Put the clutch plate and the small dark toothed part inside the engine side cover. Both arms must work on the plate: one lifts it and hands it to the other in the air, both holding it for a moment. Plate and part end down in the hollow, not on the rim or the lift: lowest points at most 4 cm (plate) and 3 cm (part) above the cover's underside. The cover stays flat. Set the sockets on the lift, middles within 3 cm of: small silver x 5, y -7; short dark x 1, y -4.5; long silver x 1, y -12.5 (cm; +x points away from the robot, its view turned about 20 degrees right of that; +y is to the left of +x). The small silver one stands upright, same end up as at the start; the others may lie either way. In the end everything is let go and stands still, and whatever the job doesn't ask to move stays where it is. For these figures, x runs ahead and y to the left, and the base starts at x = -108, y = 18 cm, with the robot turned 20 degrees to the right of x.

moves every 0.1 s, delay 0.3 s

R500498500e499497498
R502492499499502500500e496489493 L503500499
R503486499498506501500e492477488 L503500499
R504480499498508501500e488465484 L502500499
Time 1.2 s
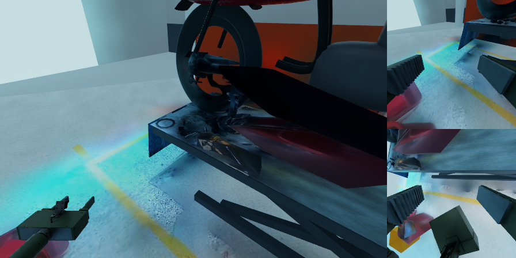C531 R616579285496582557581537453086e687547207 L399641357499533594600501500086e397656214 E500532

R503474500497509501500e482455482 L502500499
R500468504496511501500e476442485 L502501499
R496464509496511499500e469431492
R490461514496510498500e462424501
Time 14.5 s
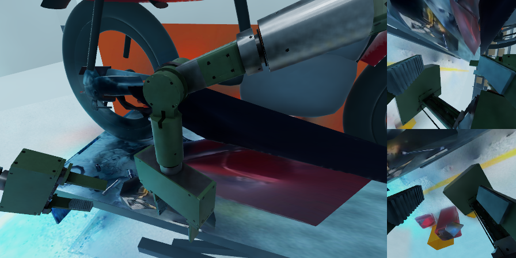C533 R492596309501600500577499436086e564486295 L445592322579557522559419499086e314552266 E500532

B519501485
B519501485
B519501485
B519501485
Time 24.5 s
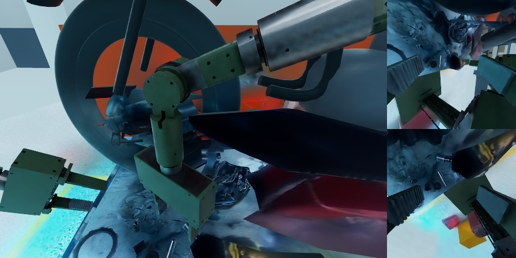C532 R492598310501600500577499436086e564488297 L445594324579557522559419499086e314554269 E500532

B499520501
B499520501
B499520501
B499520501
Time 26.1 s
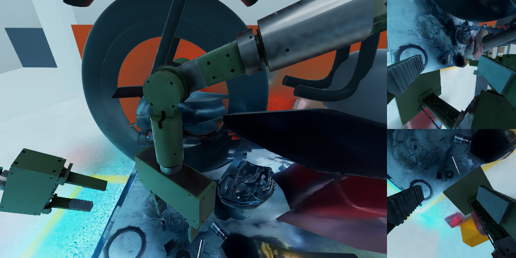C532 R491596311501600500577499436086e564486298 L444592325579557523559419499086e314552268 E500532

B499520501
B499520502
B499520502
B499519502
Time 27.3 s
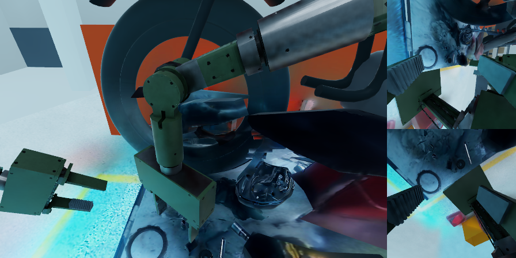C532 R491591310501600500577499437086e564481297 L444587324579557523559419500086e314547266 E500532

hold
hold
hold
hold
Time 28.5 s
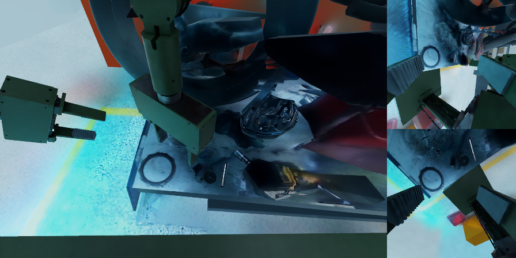C553 R494593305501600500577499436086e566485293 L447589319579557522559419499086e316550264 E500552

R494536509500500499500e491529529
R490549510e486543537
R487557506e485552539
R485558502500500500500e485555536
R483553497500500501500e486553529
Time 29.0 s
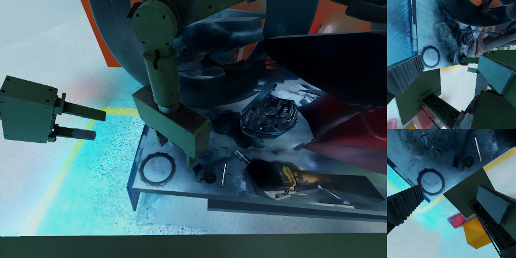C553 R492607309502600500577498436086e563496302 L447589319579557522559419499086e316550264 E500552

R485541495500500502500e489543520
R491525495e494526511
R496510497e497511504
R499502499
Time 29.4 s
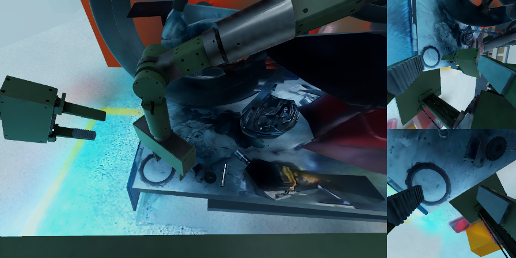C553 R485629309501600501576500436086e558514314 L447589319579557522559419499086e316550264 E500552

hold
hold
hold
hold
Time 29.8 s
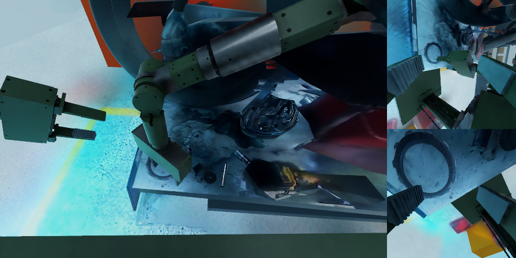C553 R484631309501600501577500436086e556519316 L447589319579557522559419499086e316550264 E500552

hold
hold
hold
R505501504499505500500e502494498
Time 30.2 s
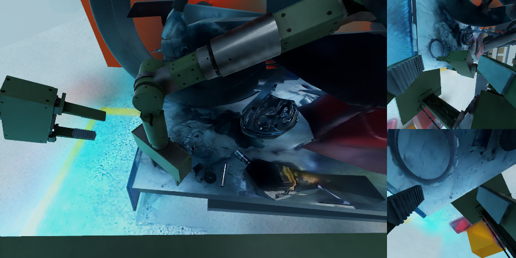C553 R484631309501600501577500436086e556518316 L447589319579557522559419499086e316550264 E500552

R517502514499514499500e503478490
R524500525500521500500e503467483
R519497524501519501500e503472485
R509497512501508500500e501488493
R502500502
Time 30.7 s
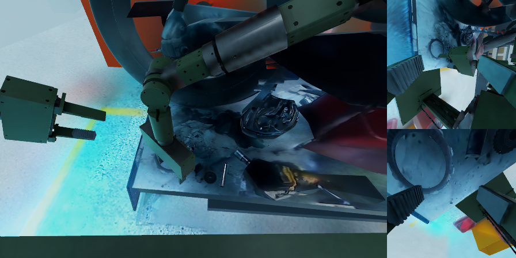C553 R490632314501600499563499422086e557513314 L447589319579557522559419499086e316550264 E500552

hold
hold
hold
R501510500e500509506
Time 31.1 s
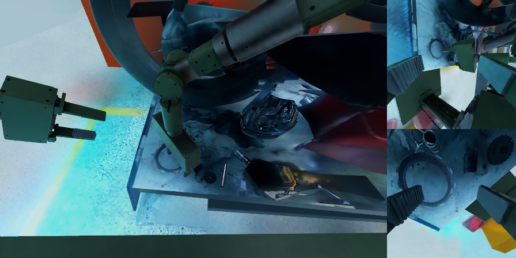C553 R492632317500600500557500418086e557510312 L447589319579557522559419499086e316550264 E500552

R501529501e501527517
R500532500e501532518
R499516498e500516509
R499504498
R500500500
hold
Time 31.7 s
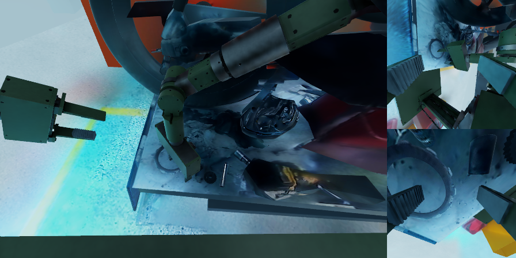C553 R492641317501600499557499418086e557517316 L447589319579557522559419499086e316550264 E500552

hold
R500501500501500500460
R499502499501500500460
R499502499500500500465
R500502500500500500483e507512509
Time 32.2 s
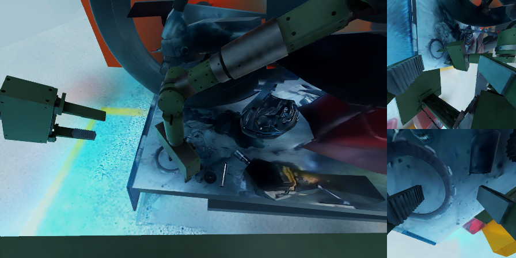C553 R492641317500600500557500418070e557518316 L447589319579557522559419499086e316550264 E500552

R500501500500500500493e509514510
R500502500
R500502501
R500502500
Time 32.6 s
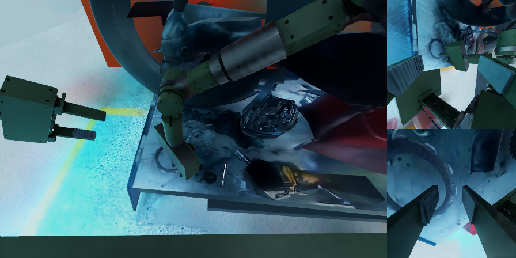C553 R492642317501600500557500418036e558520318 L447589319579557522559419499086e316550264 E500552

R500500500
R500500500
hold
hold
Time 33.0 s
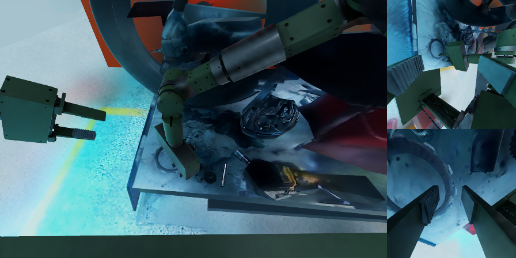C553 R492642316501600500557500418036e559521319 L447589319579557522559419499086e316550264 E500552

R500500500500500500464
R500500500500500500464
R500500500500500500480
R500500500500500500482e503505503
R498497500500500500482e504506504
R496494499500500500482
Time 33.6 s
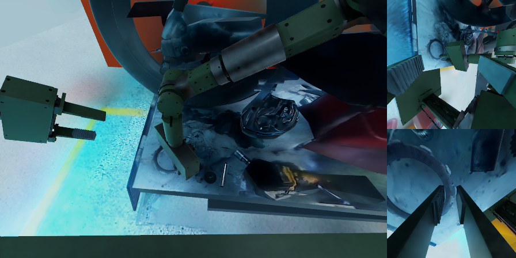C553 R492642317501600500557500418019e559521319 L447589319579557522559419499086e316550264 E500552

R496488499
R496484499
R496479500e508499503
R498476500e511499504
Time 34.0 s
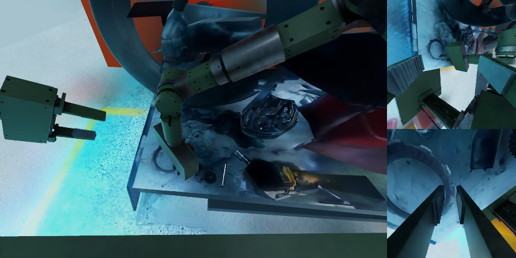C553 R491640316501600500558500418019e560522319 L447589319579557522559419499086e316550264 E500552

R499486500
R500496501
hold
hold
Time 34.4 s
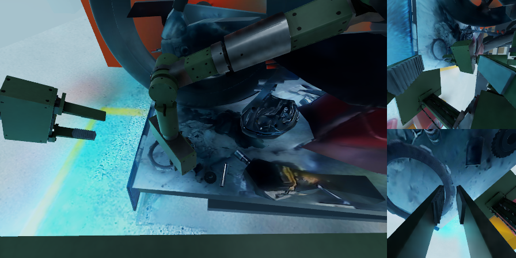C553 R489632316501600500557500418019e562520319 L447589319579557522559419499086e316550264 E500552

hold
R502499501500499502490e506499502
R508496503501497507490e523493505
R514491503502494512490e542487506
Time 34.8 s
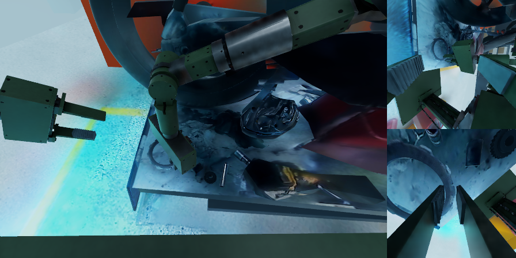C553 R489632316501600500557500418019e565519320 L447589319579557522559419499086e316550264 E500552

R519484500502491517490e557483505
R521477493502490520490e568481502
R520472485502490521490e569483497
R517471479502491521490e564486492
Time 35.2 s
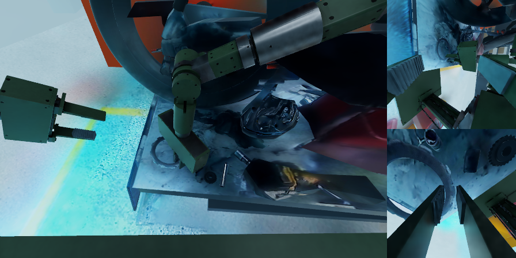C553 R494628315483599501564512424019e579515321 L447589319579557522559419499086e316550264 E500552

R514473479501493517490e552490491
R509482486501495510490e532495493
R503493495501498504490e511498497
hold
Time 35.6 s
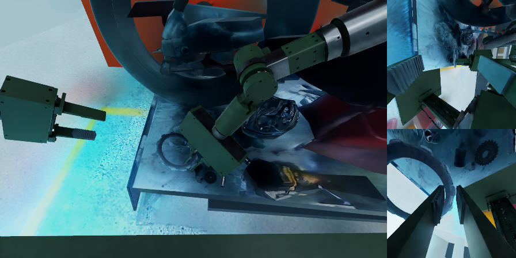C553 R502617307455589498567533434019e603510320 L447589319579557522559419499086e316550264 E500552

hold
hold
hold
L502503501e501499504
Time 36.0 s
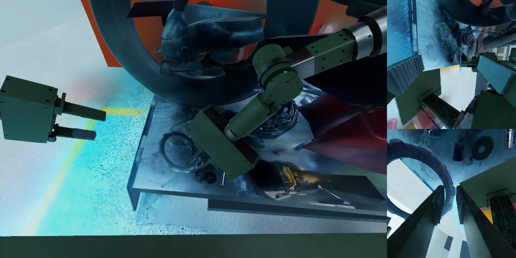C553 R503615306452588499567536435019e609509318 L447589319579557522559419499086e316550265 E500552

L507508502499501502500e505500514
L514514503498502503500e509503526
L523521502498504502500e514508535
L531524500498505501500e518516542
L539523496497506499500e523525545
L545520492496506496500e526535545
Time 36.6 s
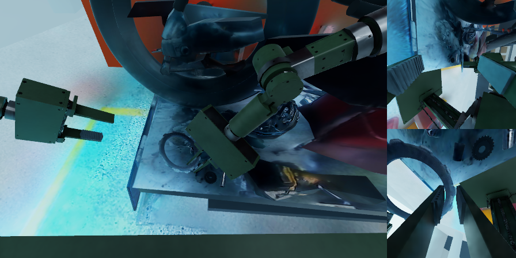C553 R503615306452588499567536435019e609509318 L452595320578560518562421499086e320553274 E500552

L547516489495505494500e528542539
L545512487495505492500e528545532
L540507488495504492500e525543523
L531503490495502493500e521535515
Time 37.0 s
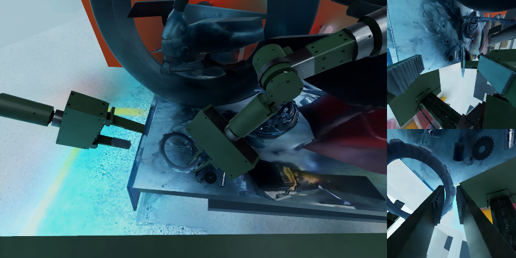C553 R503615306452588499567536435019e609509318 L471603319582557510557418498086e330565291 E500552

L518501493497501496500e512521507
L506500497e505508503
hold
hold
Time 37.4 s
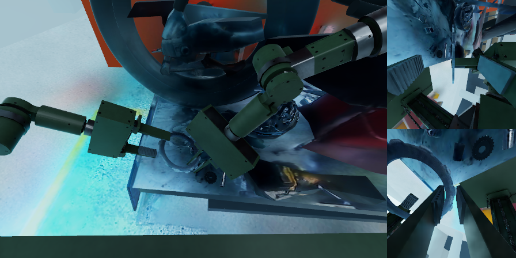C553 R503615306452588499567536435019e609509318 L484604315587549504549413501086e338578299 E500552

hold
hold
L501500500500500500460
L500500500500500500460
L500500500500500500460
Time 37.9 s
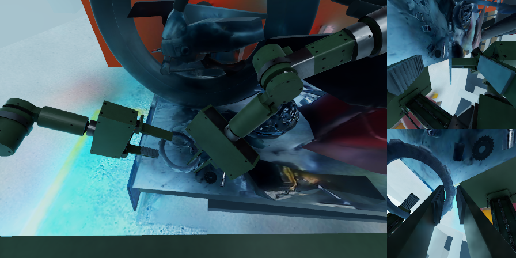C553 R503615306452588499567536435019e609509318 L484604315587549504549413501086e339579299 E500552

L500500500500500500460
L500500500500500500462
L500500500500500500480
hold
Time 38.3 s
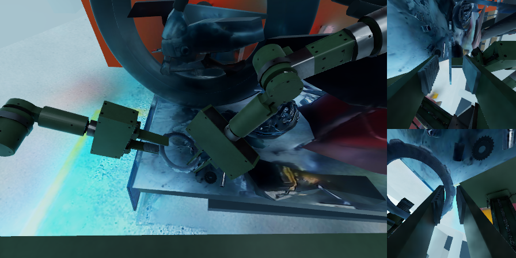C553 R503615306452588499567536435019e609509318 L484604315587549503549413501020e339580299 E500552

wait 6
R500500500500500500514
R500500500500500500512
R500501500500500500506
hold
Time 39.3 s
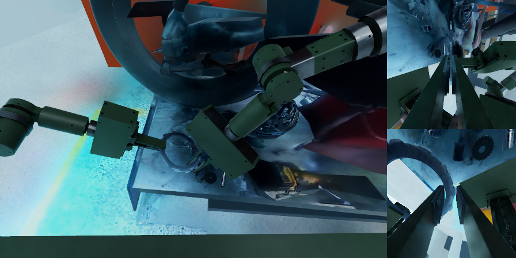C553 R503615306452588499567536435024e609509318 L484604315587549503549413501003e339580299 E500552

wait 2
R506490500
R511481500
R512477501
R513476501
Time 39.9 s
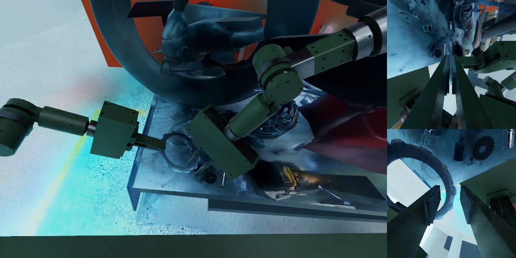C553 R503613306452588498567536435031e611508317 L484604315587549503549413501003e339580299 E500552

R507487501
R501497501
hold
hold
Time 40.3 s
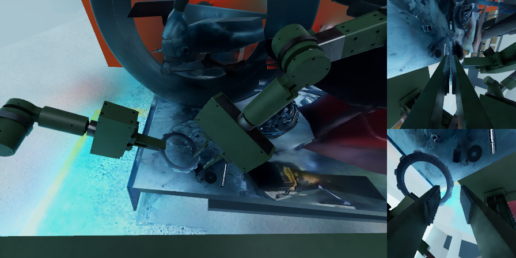C553 R508605306452587499567536435031e618506315 L484604315587549503549413501003e339580299 E500552

R505500502500500499500e502499499
R518499506503499496500e509494493
R534497511506497493500e518486484
R550493515508496490500e528481475
R564489515509495488500e535479467
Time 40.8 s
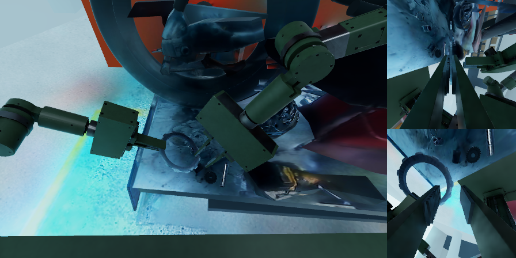C553 R511605307454589500569535436031e622504312 L484604315587549503549413501003e339580299 E500552

R573486511509494486500e541478458
R580483505508494485500e544480451
R583481497506492486500e548484444
R581480486504491487500e548490441
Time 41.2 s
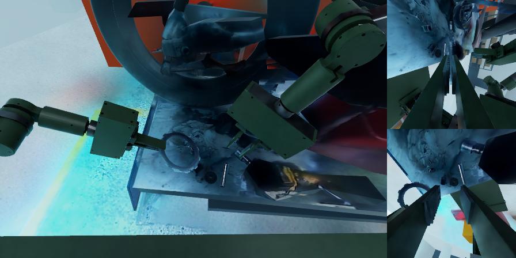C553 R538601312471595508580529448031e635497298 L484604315587549503549413501003e339580299 E500552

R576481477502491488500e546497439
R569484471499490490500e543504440
R561488466497489492500e540511443
R552491462497489494500e536517447
